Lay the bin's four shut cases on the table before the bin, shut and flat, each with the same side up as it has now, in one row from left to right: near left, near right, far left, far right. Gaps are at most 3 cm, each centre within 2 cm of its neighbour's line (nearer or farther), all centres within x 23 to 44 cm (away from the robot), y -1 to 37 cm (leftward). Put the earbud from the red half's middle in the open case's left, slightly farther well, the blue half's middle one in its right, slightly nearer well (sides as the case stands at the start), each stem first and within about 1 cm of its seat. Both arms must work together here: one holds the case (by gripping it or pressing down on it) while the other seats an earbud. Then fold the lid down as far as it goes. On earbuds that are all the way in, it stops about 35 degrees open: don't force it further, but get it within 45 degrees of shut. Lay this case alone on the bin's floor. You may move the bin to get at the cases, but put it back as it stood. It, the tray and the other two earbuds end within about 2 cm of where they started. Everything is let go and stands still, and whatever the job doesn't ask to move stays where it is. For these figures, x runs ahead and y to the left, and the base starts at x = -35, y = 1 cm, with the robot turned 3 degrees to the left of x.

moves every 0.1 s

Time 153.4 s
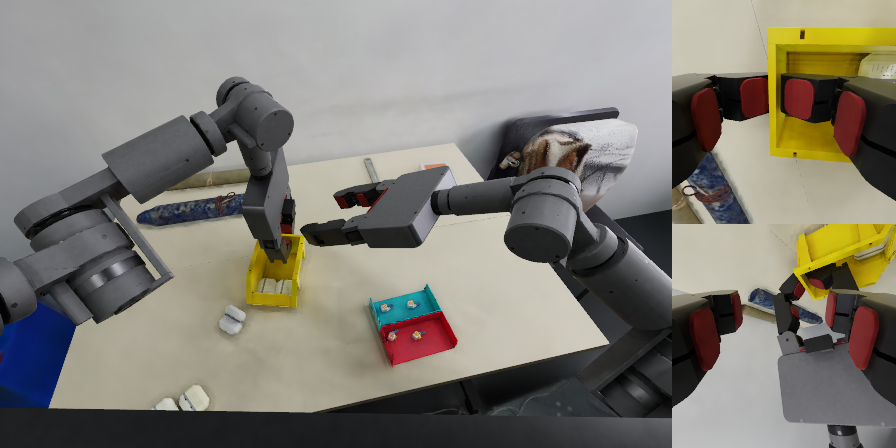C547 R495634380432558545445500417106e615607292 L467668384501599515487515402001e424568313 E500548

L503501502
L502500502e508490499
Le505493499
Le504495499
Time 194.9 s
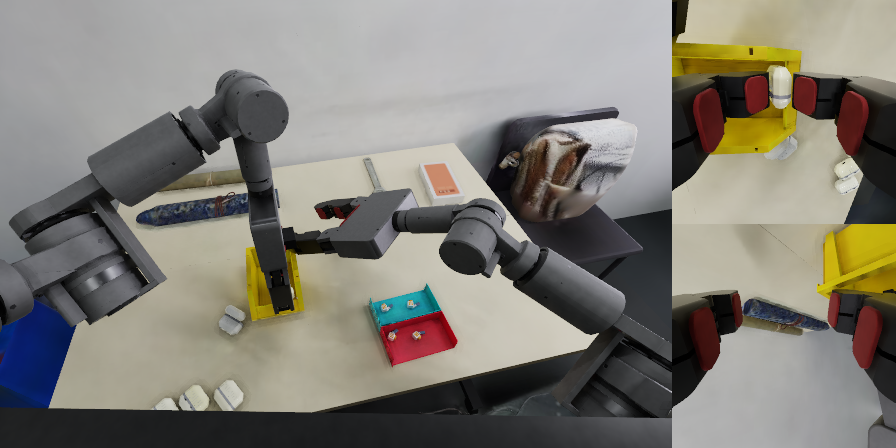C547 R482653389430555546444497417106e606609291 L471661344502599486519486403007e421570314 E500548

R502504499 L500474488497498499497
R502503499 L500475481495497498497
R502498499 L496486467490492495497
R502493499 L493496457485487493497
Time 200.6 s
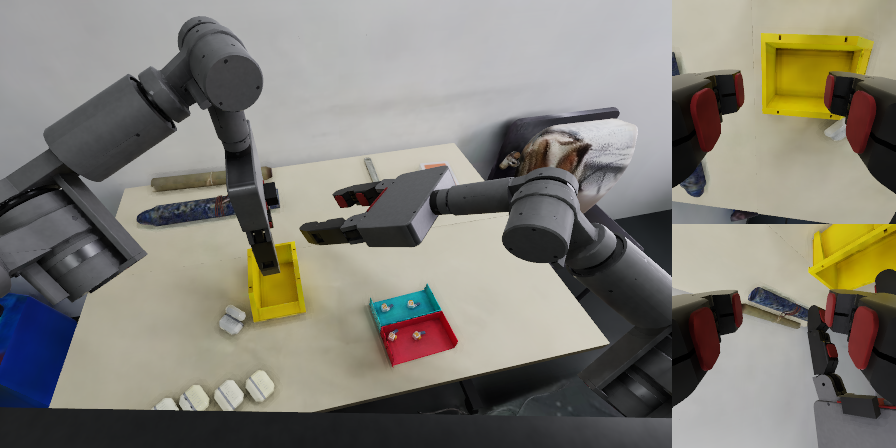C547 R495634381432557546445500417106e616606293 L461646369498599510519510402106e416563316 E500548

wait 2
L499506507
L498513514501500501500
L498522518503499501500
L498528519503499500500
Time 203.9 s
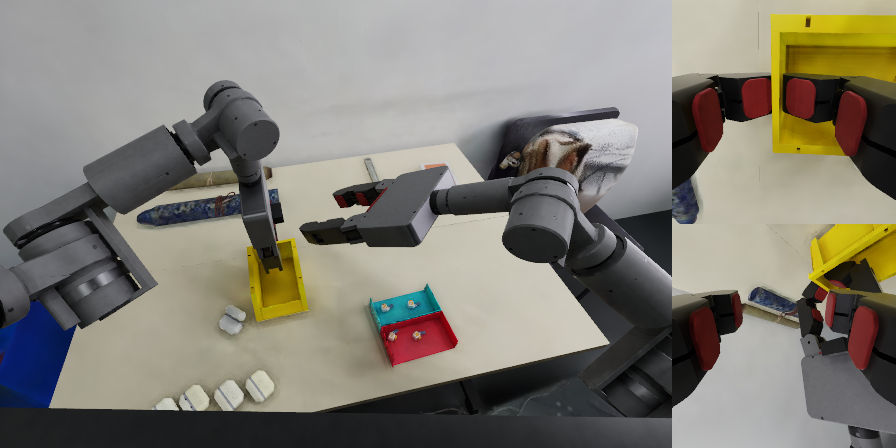C547 R495634381432557546445500417106e616606293 L460667377498599513519513403001e417573314 E500548

L505501505500507500499
L507501506500509500499
L508501507500510500499
L508501507500510500499
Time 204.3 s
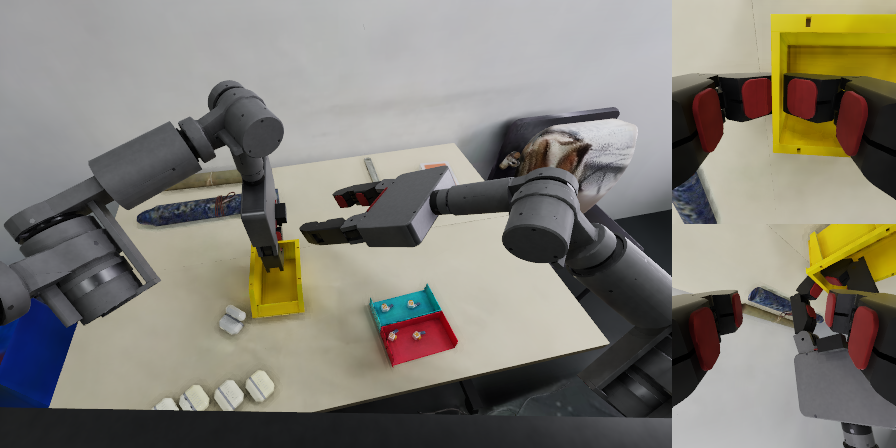C547 R495634381432557546445500417106e616606293 L462668379499599513506513401001e419571314 E500548

L508501507500509500499
L508501507500509500499
L506500506500508500499
L504500505501506500499
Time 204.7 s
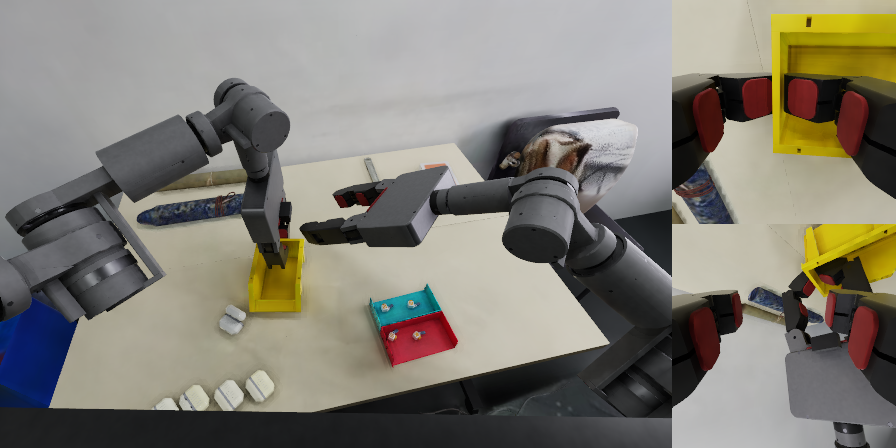C547 R495634381432557546445500417106e616606293 L465668381501599513494513401001e422568314 E500548

L502500503501503500499
hold
hold
hold
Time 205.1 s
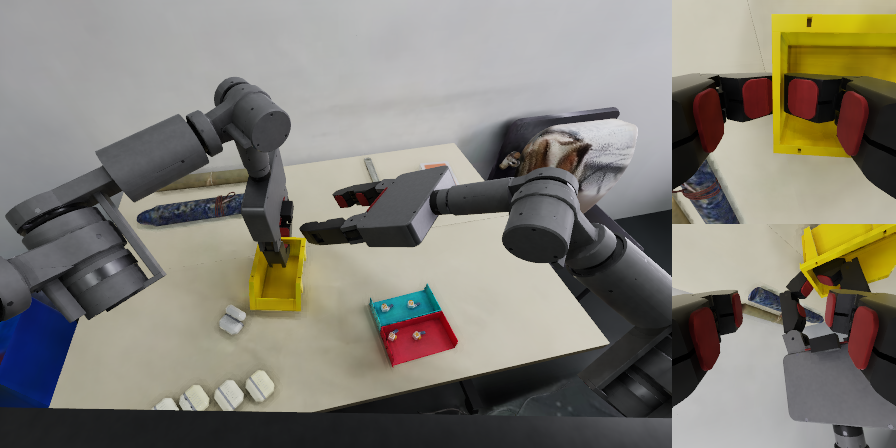C547 R495634381432557546445500417106e616606293 L466668382501599514492514401001e422568314 E500548

L500499500500500500540
L500498500500500500540
L500497500500500500540
L500496500500500500540
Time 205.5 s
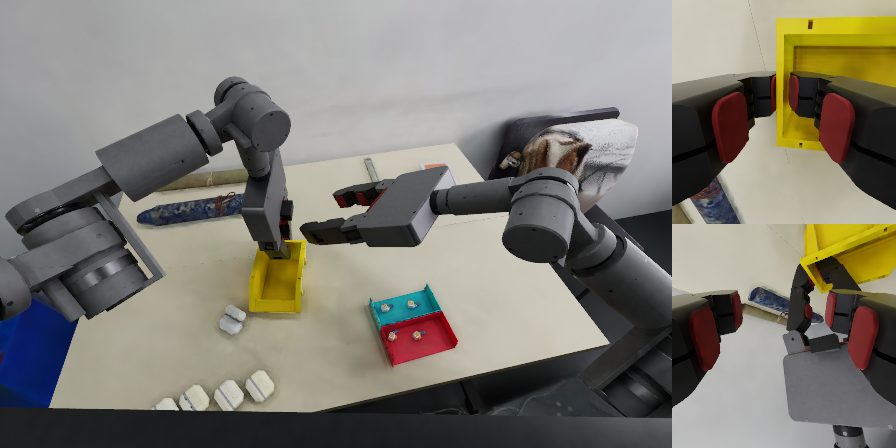C547 R495634381432557546445500417106e616606293 L466667382501599514492514401053e422567314 E500548

L500495500500500500540
L500495500500500500533
L500495500499500500531
L500495499499500500511
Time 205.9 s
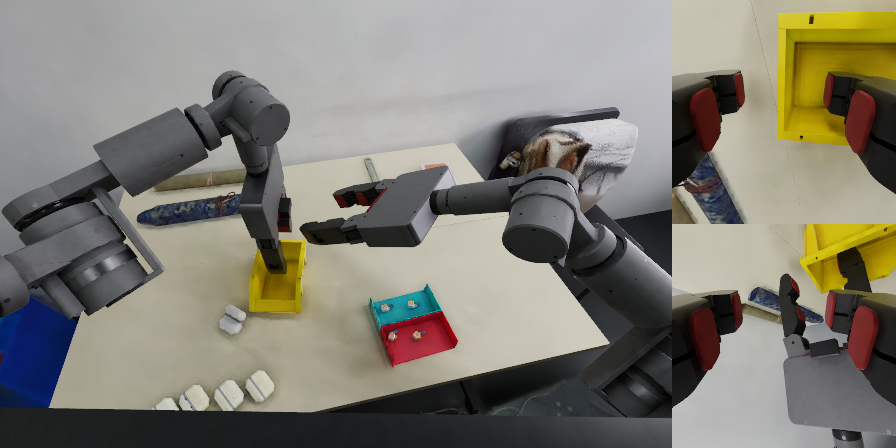C547 R495634381432557546445500417106e616606293 L465665382500599513493513401106e422565314 E500548

L500491500
L501488500
L501483500
L500480500
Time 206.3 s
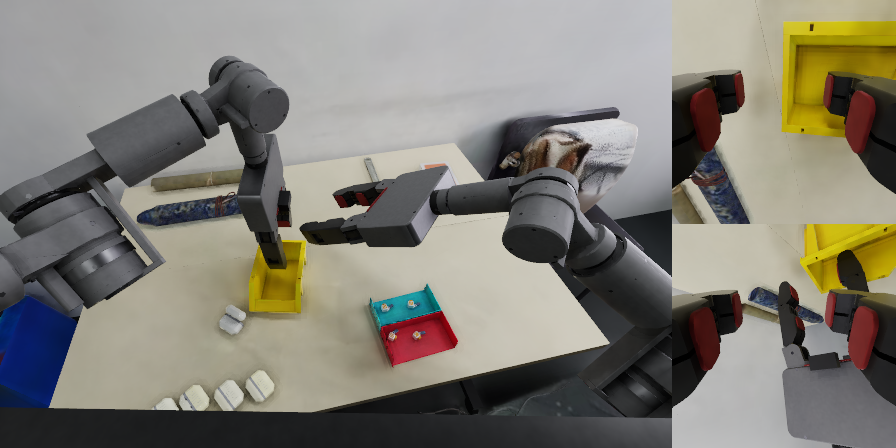C547 R495634381432557546445500417106e616606293 L465660382501599513493513401106e422563314 E500548

L499473493
L497467487
R508500497499499498500 L493477468
R516501494499498496500 L489489452
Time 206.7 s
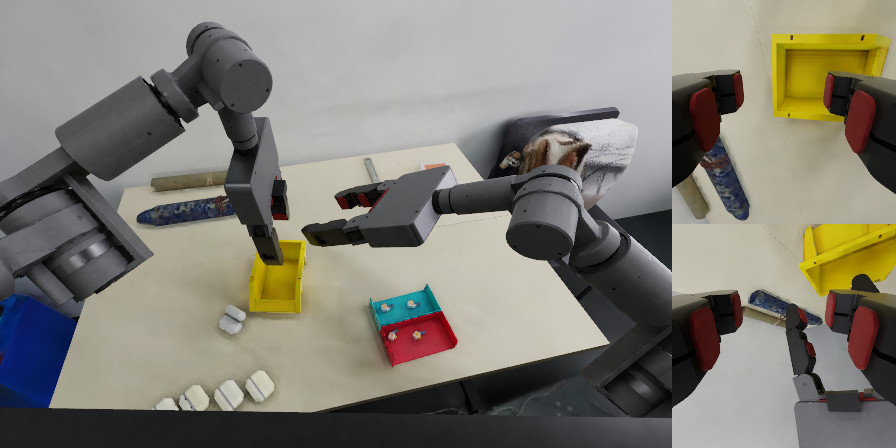C547 R497635380433559544445500416106e618605293 L465648373502599514492514401106e417564315 E500548

R532502489498497493500e512490506 L484499441
R545503483496496490500e515485508 L485499440
R553502481495495488500 L484502444499496500500
R555502480495495487500 L484503450499493500500
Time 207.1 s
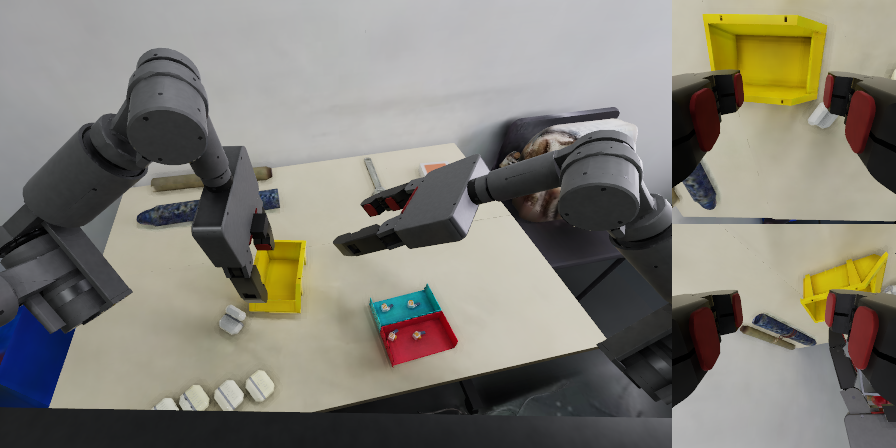C547 R516636373440571536451503413106e624599297 L459648350501599514497514401106e408578314 E500548

R555503479495495487500 L482506464498483500500
R554503478495494487500e509483508 L481509475496473499500
R553503475495494486500e503484508 L480510481496468498500e486508497
R552504472495494485500 L480511483496467498500e481505498
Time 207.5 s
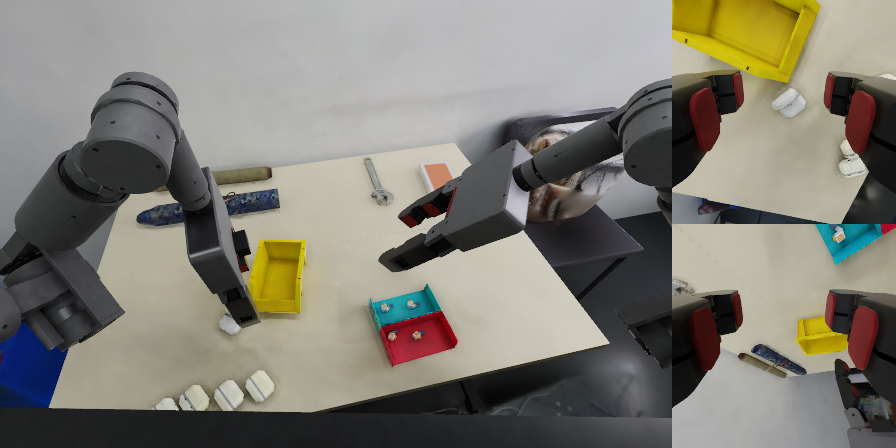C547 R538637363453584526459505409106e628590300 L451652339498600509536509407106e404585311 E500548

R551504470494493485500 L479511485496468498500
R551504470494493485500 L480510485496468498500
R550504469494493485500e492489508 L480510484496467499500e480506496
R550504469494492484500e487494507 L481511484496468499500e474502497
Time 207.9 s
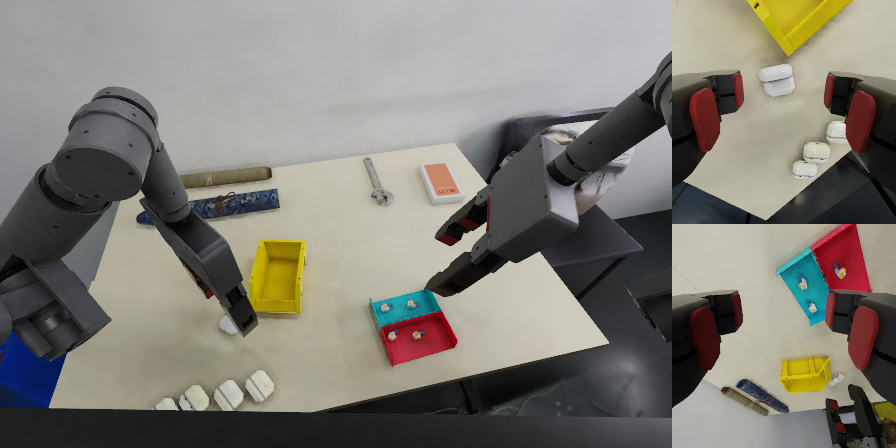C547 R560639350471595514470505405106e629583303 L442656333498600502575503434106e397589309 E500548

R549504468494492484500 L485508488497476499500
R549504469494493485500 L490505492498484499500
R547504470494493486500 L495503496499492499500e484493501
R545504472495493486500 L499501499e483486504
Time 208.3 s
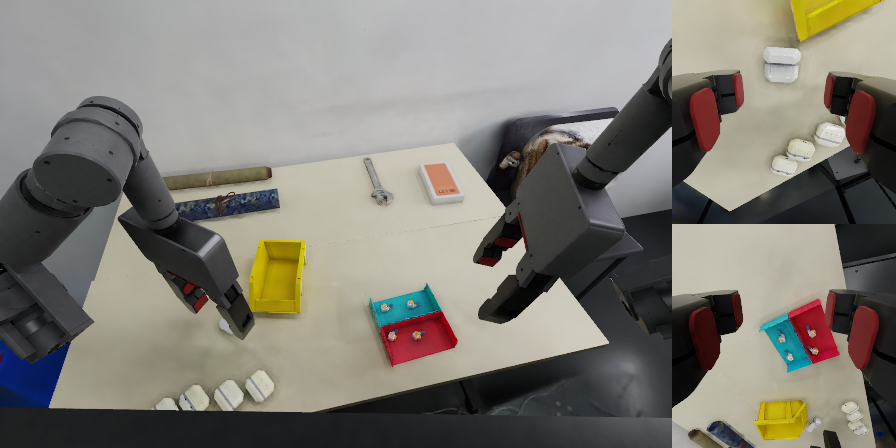C547 R580641336491600503481502402106e624583305 L439658330500600500587500451106e391589309 E500548

R533503479496495489500
R522502486497497493500
R510501494499498497500
R503500498 Le497495501
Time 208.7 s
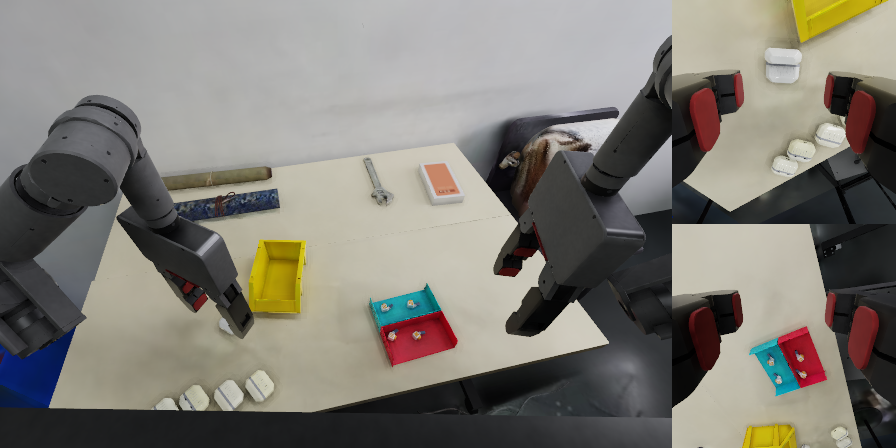C547 R588642332500600500485500401106e623583306 L439658330500600500587500451106e389587309 E500548

Le496495502
hold
hold
hold
L499509500
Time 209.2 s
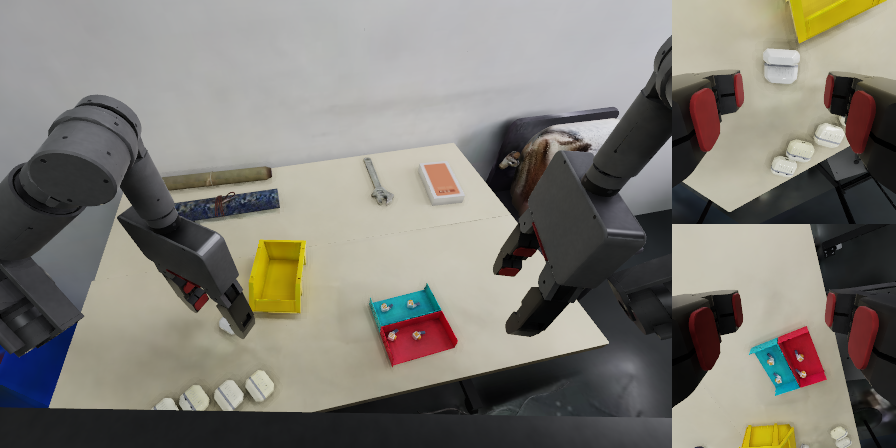C547 R588641332500600500486500401106e623583306 L439658330500600500587500451106e388587309 E500548

L498518501
L498526501
L499529501
L499525500
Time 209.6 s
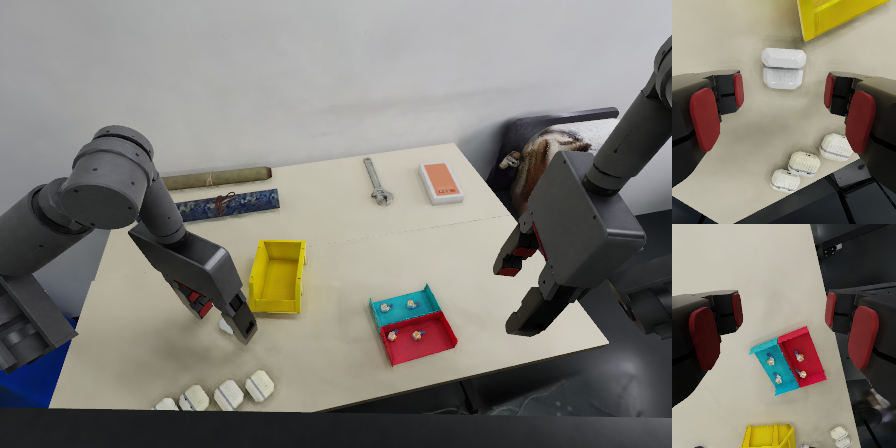C547 R588641332500600500486500401106e623583306 L439668331500600500587500451106e386592306 E500548

L500520500
L500514500
L500509500e506513494
L500505500500500500495e508512495
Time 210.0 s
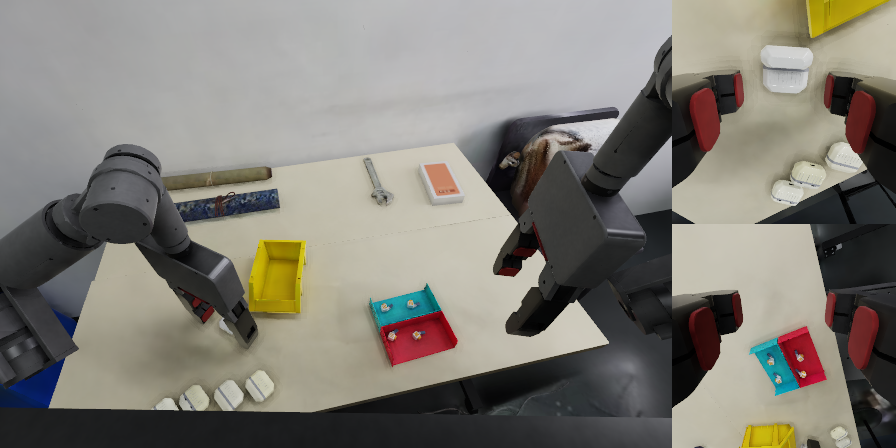C547 R588641332500600500486500401106e623583306 L438674331500600500587500451099e386596304 E500548

L501503499500500500495
L500501500500500500489
L500501500500500500489
L500502500500500500489
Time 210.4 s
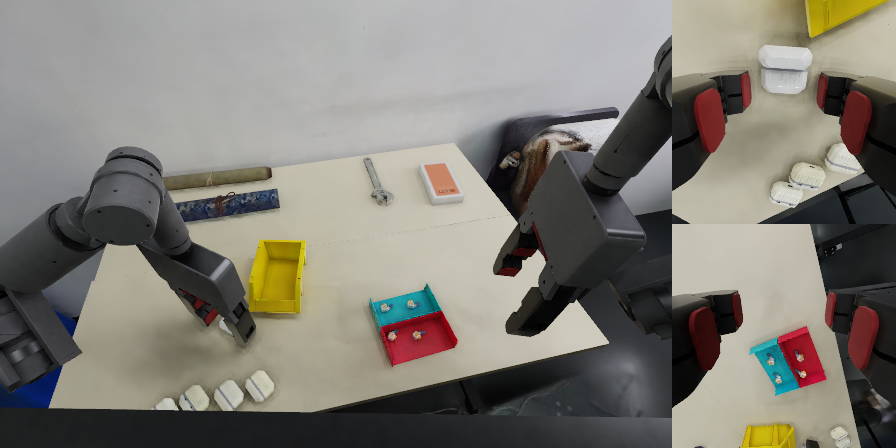C547 R588641332500600500486500401106e623583306 L438674331500600500587500451078e387598303 E500548

L500502500500500500489
L500502500500500500489e505506497
L500503500500500500489e505507497
L500503500500500500489
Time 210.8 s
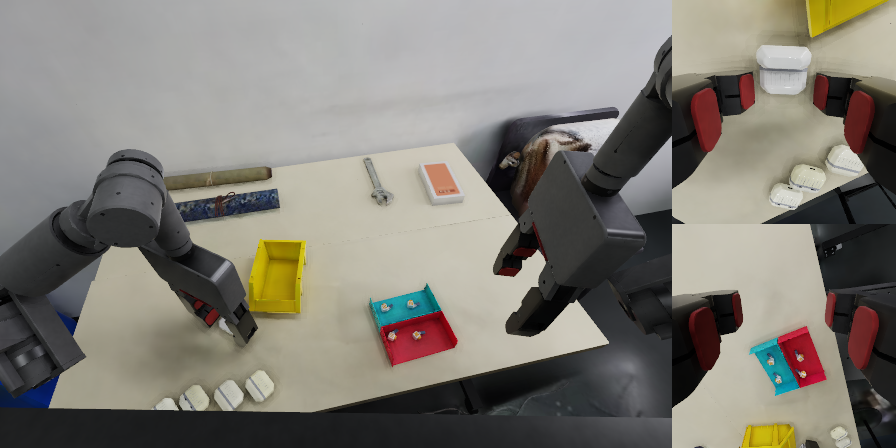C547 R588641332500600500486500401106e623583306 L438675331500600500587500451062e388599303 E500548

L500502500500500500489
L500502500500500500489
L500501500500500500489
L500501500500500500489
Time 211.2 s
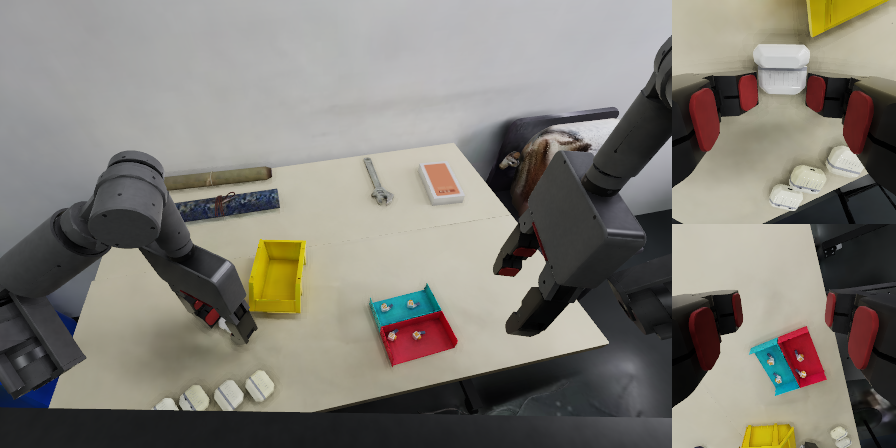C547 R588641332500600500486500401106e623583306 L438676331500600500587500451042e388600302 E500548

L500501500500501500489
L500501500500501500489
L500500500500500500489
L500500500500500500495
L500500500500500500495
L500500500500500500495
L500500500500500500505
L500496500500500500490
L500492500
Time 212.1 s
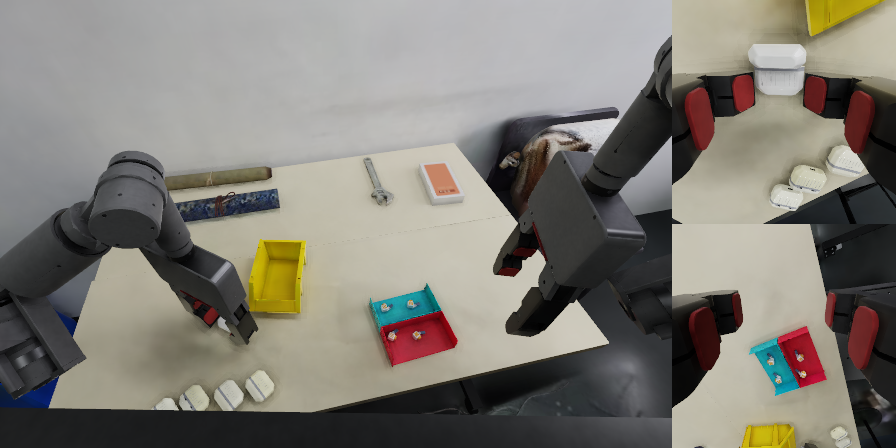C547 R588641332500600500486500401106e623583306 L438675330500600500587500451037e388599303 E500548

L500479500
L500467500
L500458501
L500454500
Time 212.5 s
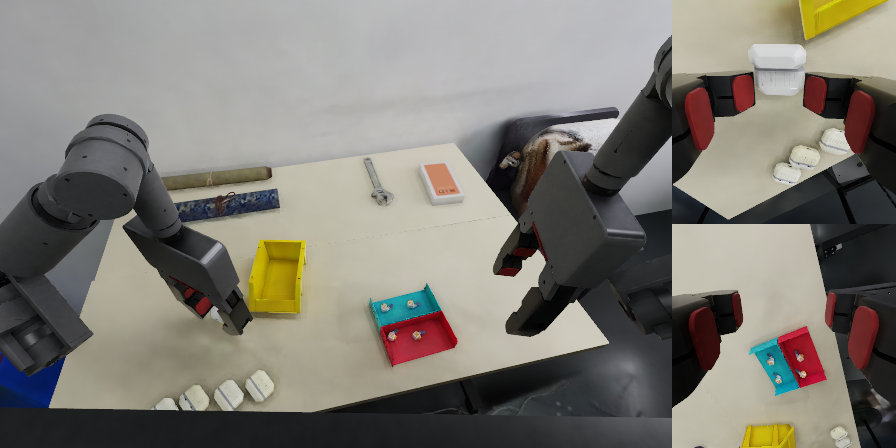C547 R588641332500600500486500401106e623583306 L438661330499600500587500451037e390592307 E500548

L501452501e497457519
L501452501e492450518
L499462501
L500472500
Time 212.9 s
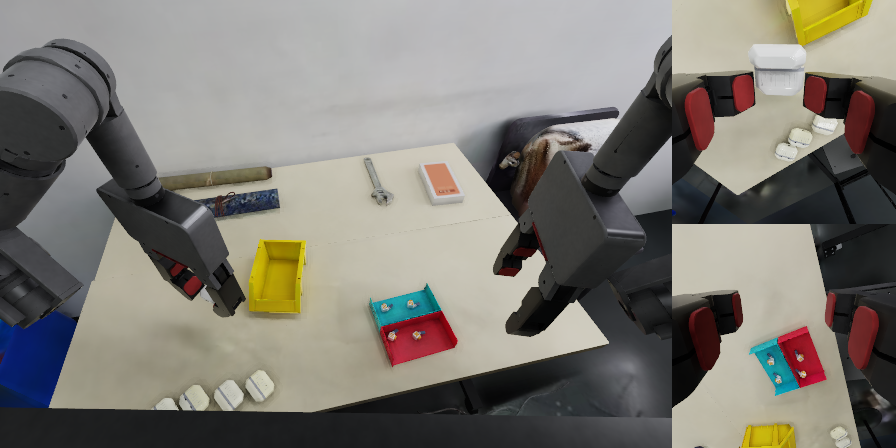C547 R588641332500600500486500401106e623583306 L438644331500600500587500451037e390577313 E500548

L500486499e497483504
L500496500e495490502
hold
hold
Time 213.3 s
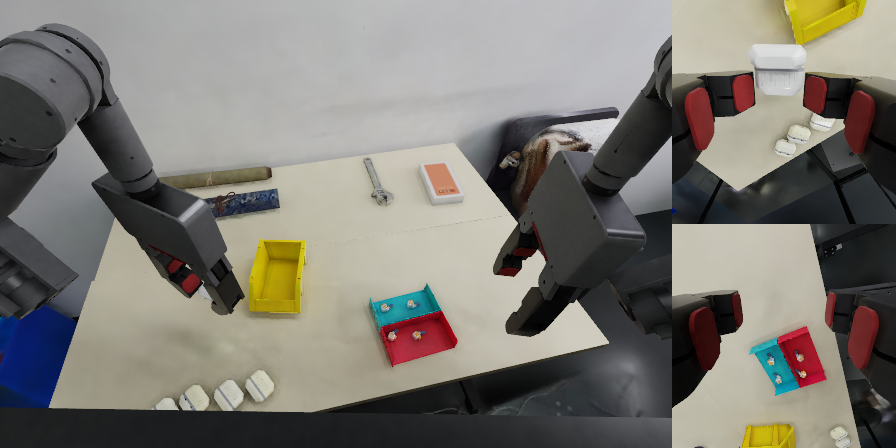C547 R588641332500600500486500401106e623583306 L439642331500600500587500451037e389574313 E500548

hold
B499499506
B497499512
B495498516
B493497520
B491497521
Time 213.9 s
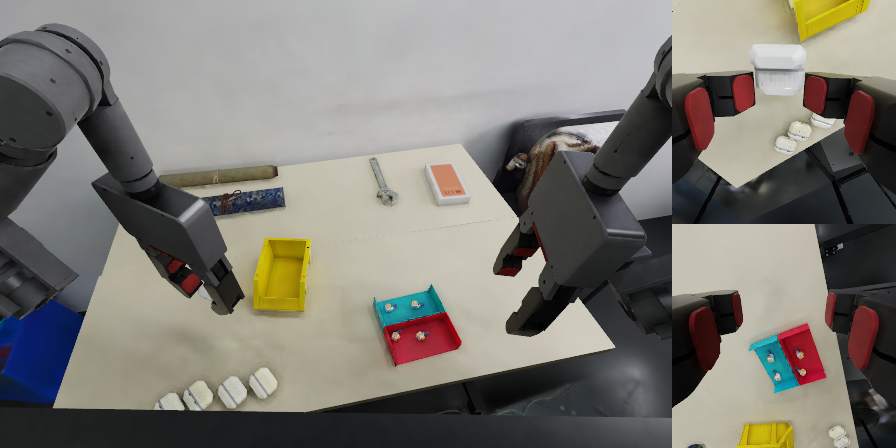C547 R587641332500600500486500401106e622583306 L438642330500600500587500451037e389574313 E500548

B491496522
B491496522
B491496522
B491496523
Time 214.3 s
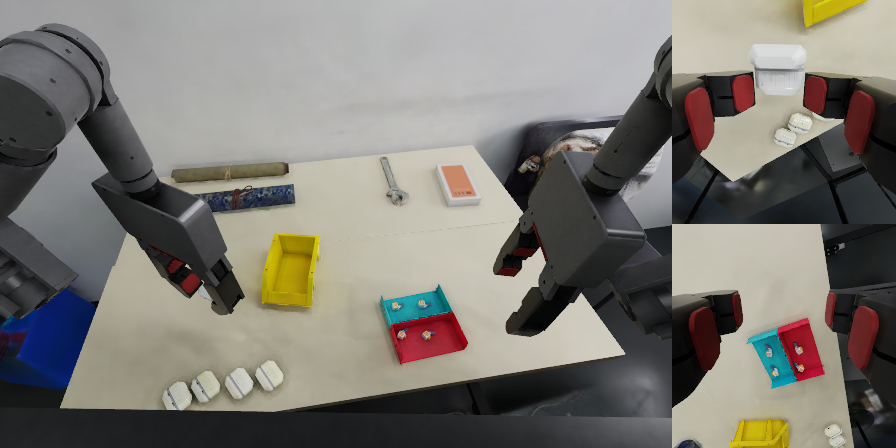C548 R584644328500600500485500401106e619585302 L435644329500600500587500450037e385576312 E500548

B491496523
B491496523
B491496522
B491496522
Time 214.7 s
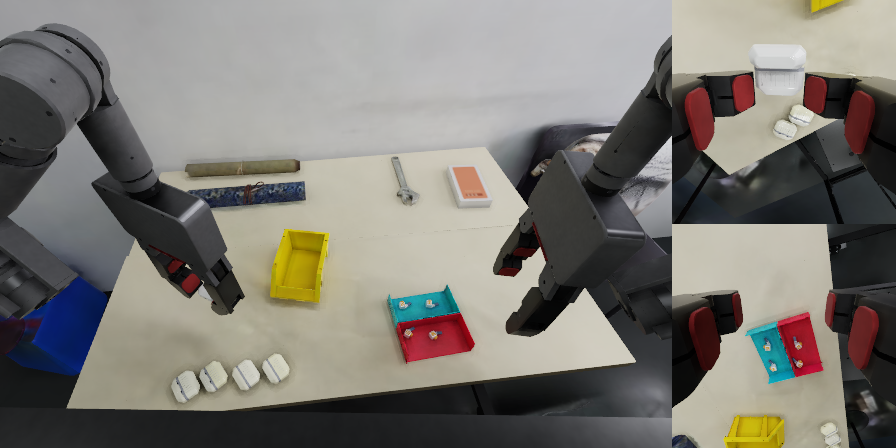C548 R584642327500600500484500401106e619583301 L435642328500600500586500450037e386574312 E500548

B491496522
B491495523
B491495523
B490495523
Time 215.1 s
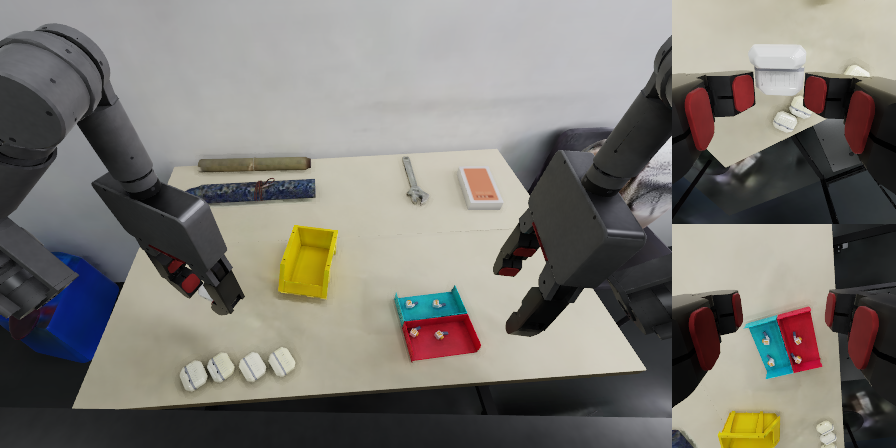C547 R587638328500600500485500401106e622579301 L438638328500600500587500450037e388570311 E500548

B490496523
B490496523
B491496522
B491496522
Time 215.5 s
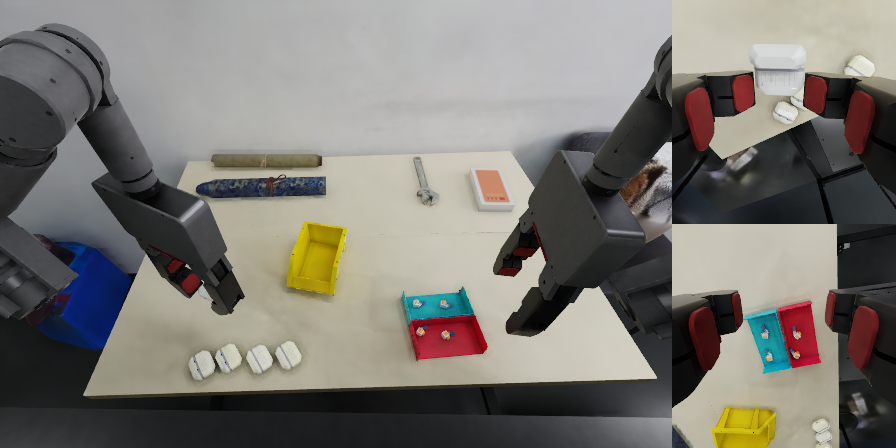C548 R584643329500600500485500401106e619585303 L435644329500600500587500450037e386575312 E500548

B491496522
B491496522
B491496523
B491496523
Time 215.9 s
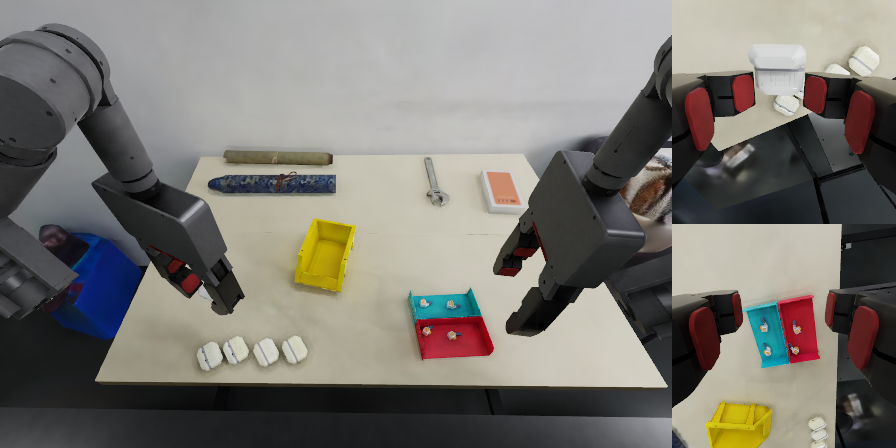C548 R584640329500600500485500401106e619581303 L435640329500600500587500450037e385572312 E500548

B491496523
B491496523
B490496522
B490496522
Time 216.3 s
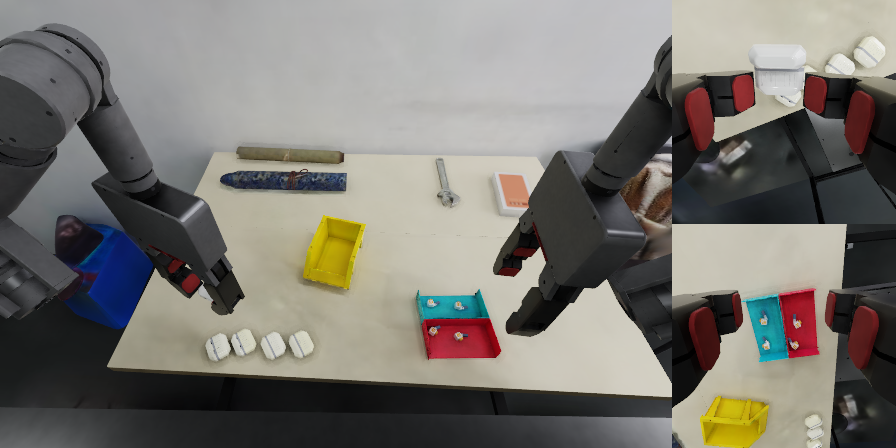C548 R586644328500600500485500401106e621585302 L437644327500600500587500451037e388576310 E500548

B490496523
B491496523
B491496523
B491496523
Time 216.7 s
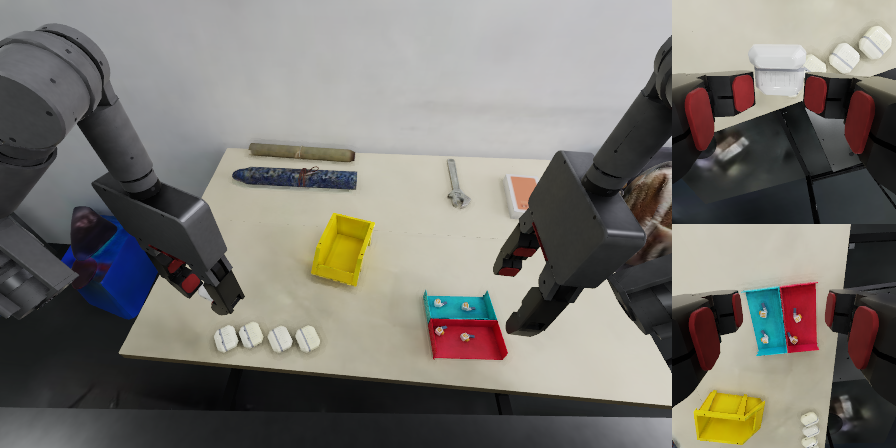C547 R586641331500600500486500401106e621582305 L437641330500600500587500451037e388573313 E500548

B491496522
B491496522
B490496522
B490496523
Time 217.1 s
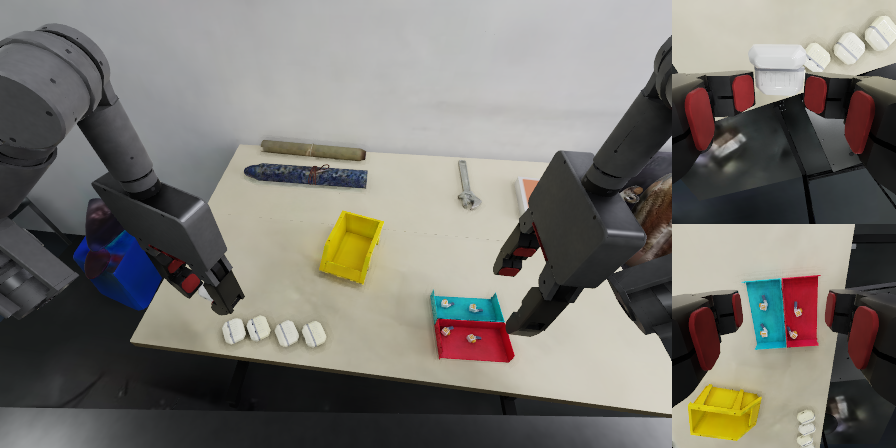C547 R587640330500600500485500401106e622581304 L437640330500600500587500451037e388572313 E500548

B490496523
B490496523
B491496523
B491496522
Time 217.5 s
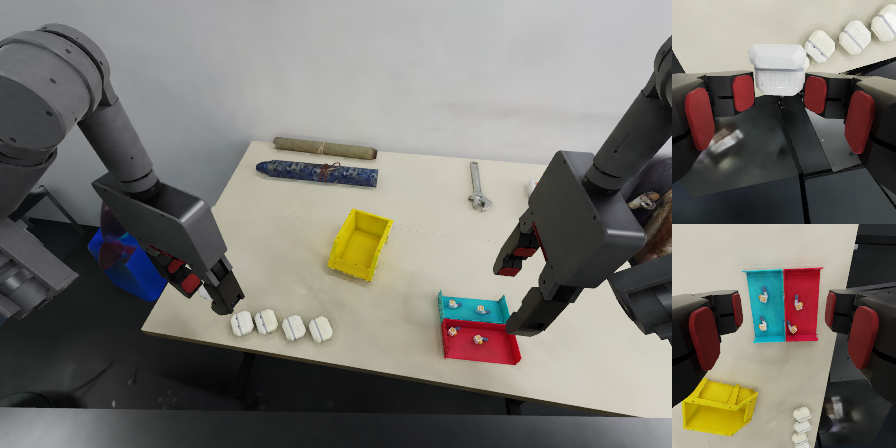C548 R584641331500600500486500401106e620582305 L435641329500600500587500451037e386573312 E500548

B493497517
B495498511
B497499506
hold
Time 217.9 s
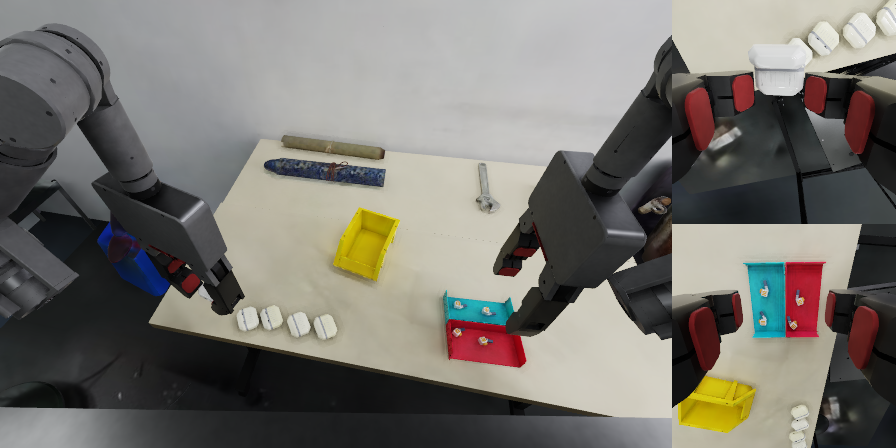C548 R585641331500600500486500401106e620582305 L436641330500600500587500451037e386573313 E500548

hold
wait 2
R499503497 L507499503501504498490
R498505494 L514499506502507495490
R496510488e511502496 L528499511505515490490
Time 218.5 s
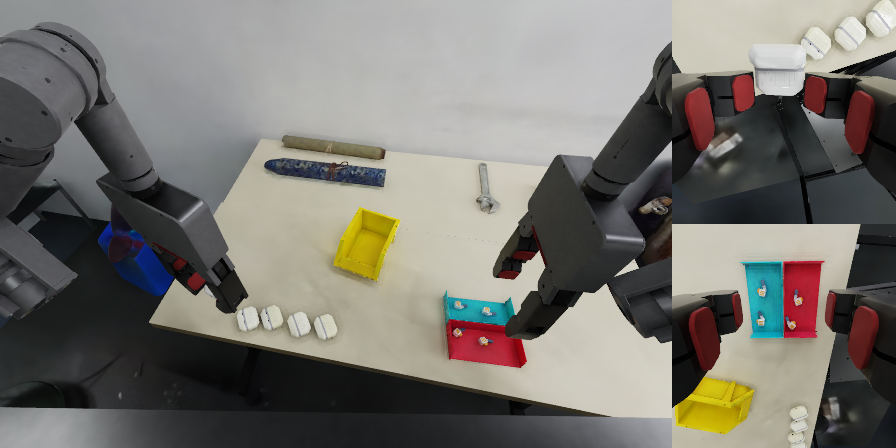C548 R584642329500600500486500401106e620584304 L440640332505600502582497443037e386574313 E500548

R495514483e515504494 L538498516507521486490e487508495
R495516480 L544498519508523484490e487512493
R494517479 L546498520508524484490
R494518479 L547498520508524484490
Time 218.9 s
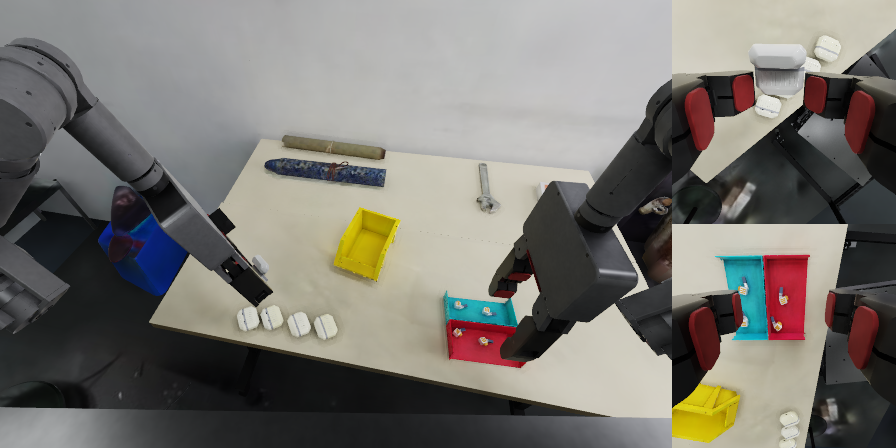C548 R582649321500600500485500401106e624588301 L459640339530595507555489418037e381579310 E500548

R494518479e512506493 L547498521508524483490
R494517479e514503493 L546498521508524483490
R494517478500499500500 L547498520508525484490
R495518481 L547498519508525484490
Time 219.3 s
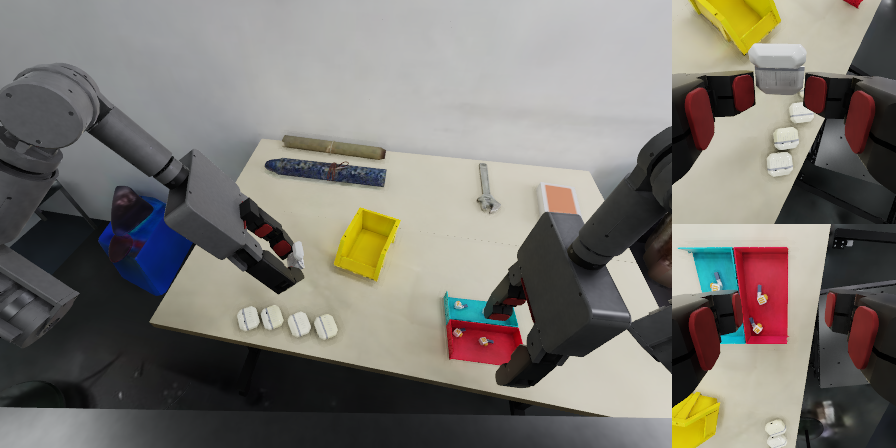C548 R579656312500600500487500401106e627591298 L478639348553585502519491402037e381586307 E500548

R496518484 L548497519508525483490
R497517490e508506493 L543497514507521481490
R498517495e509503494 L538497509506517479490
R500512499 L525497498503509475490
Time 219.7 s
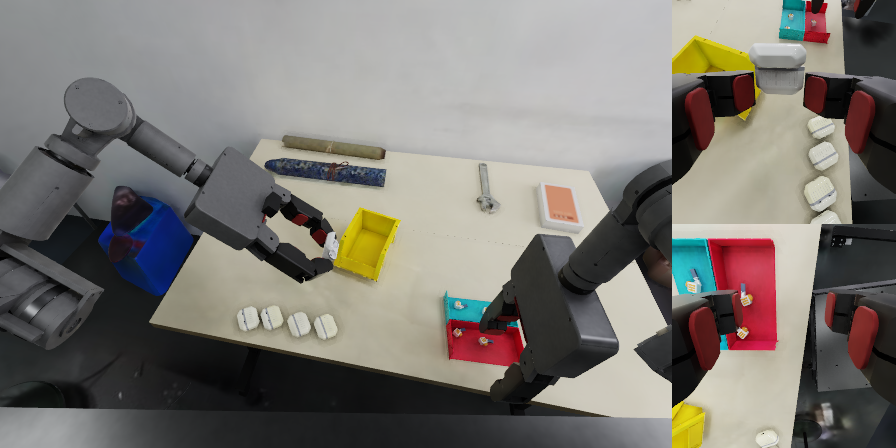C548 R578663308500600500486500401106e629595295 L495638353575566491489500401037e385591305 E500548

R501508500 L514499487499502472490
R500504500 L506502481497498471490
L504502478496497470490
L503502478496497470490
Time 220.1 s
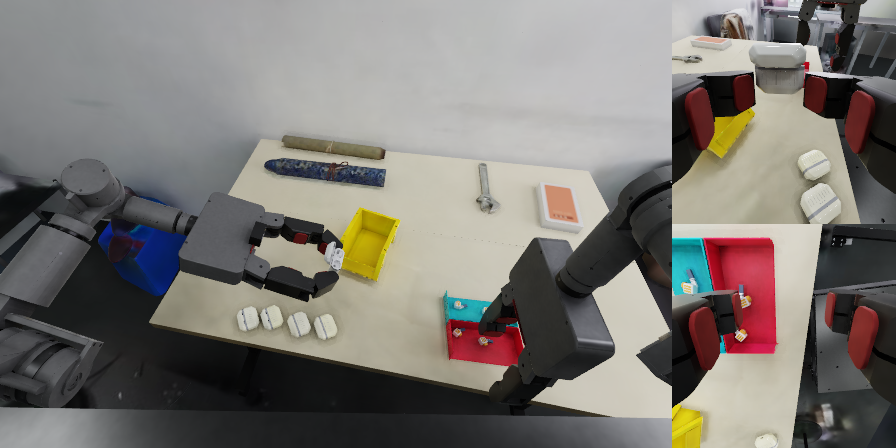C548 R578665308500600500487500401106e630596294 L498638345595529491490501401037e381611289 E500548

L504500479496496471490
L504499484497497479490
L502499490498499486490
L501498495499500493490
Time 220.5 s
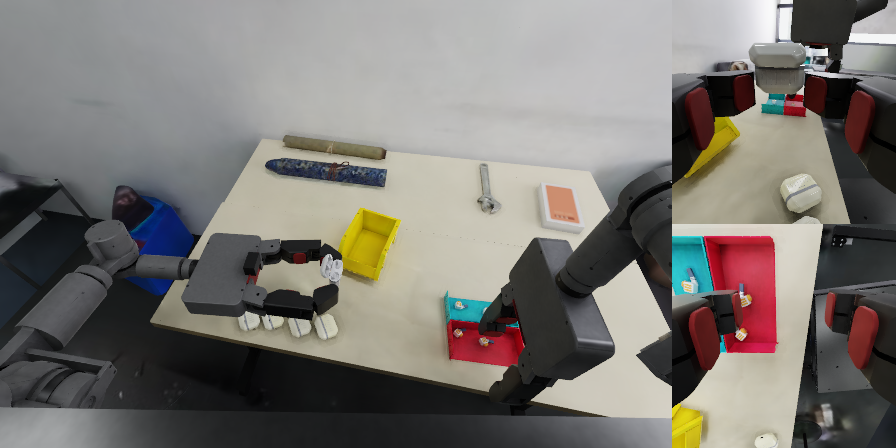C548 R578665308500600500486500401106e630596294 L499639339600502493493500400037e385618281 E500548

L501498499
hold
hold
hold
R500506498
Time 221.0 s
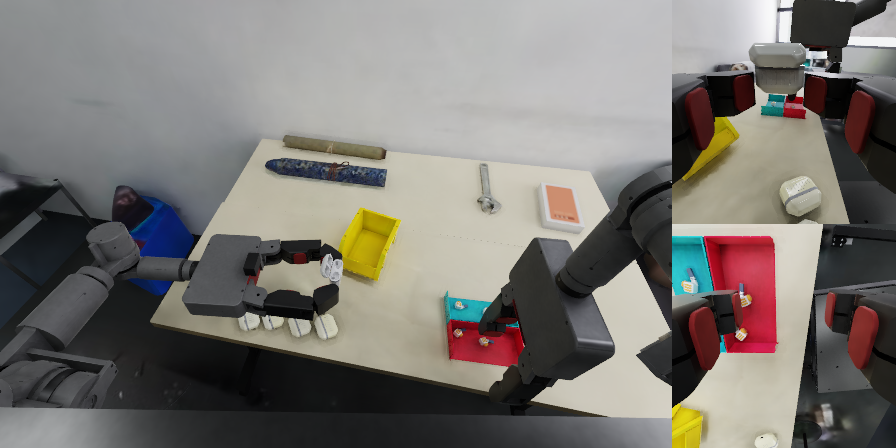C548 R578665308500600500486500401106e630596294 L499639339600501493493499400037e386618281 E500548

R500512497
R500513497
R500511498
R499507499
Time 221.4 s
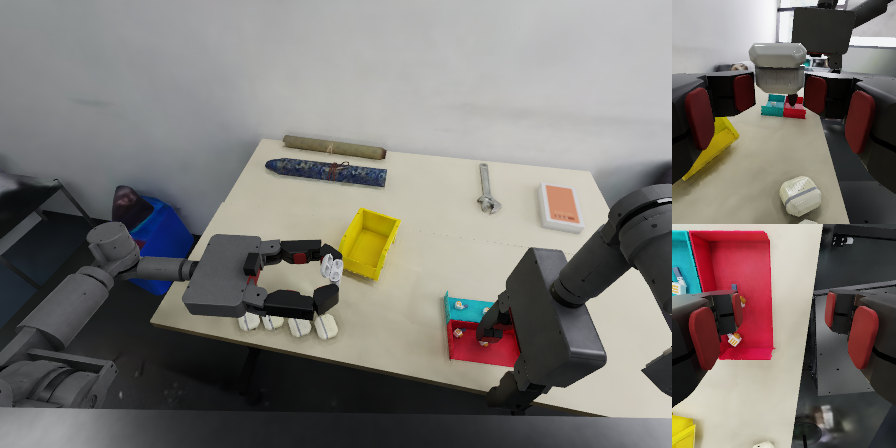C548 R578670307500600500486500401106e631598291 L499639339600501493493499400037e386618281 E500548

R500504500
R500502497
R499501494
R499500493
